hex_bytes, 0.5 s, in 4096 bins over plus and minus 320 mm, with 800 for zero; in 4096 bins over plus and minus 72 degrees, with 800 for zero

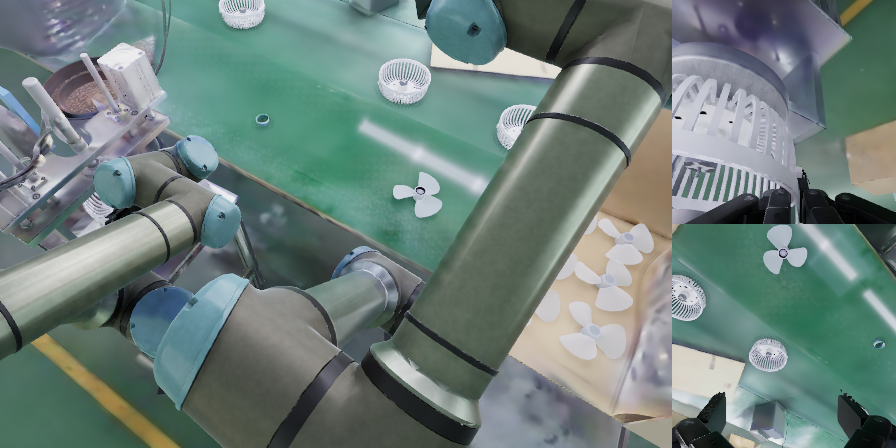R 190 351 589, 1 80 60, -99 11 -13, 87. L -476 737 460, -77 64 -4, 10 6 -99, 8. Camera 864, 1 85 53, 100 -1 0

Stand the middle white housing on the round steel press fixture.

8008008008008008000097F47FF81E800800800FFF
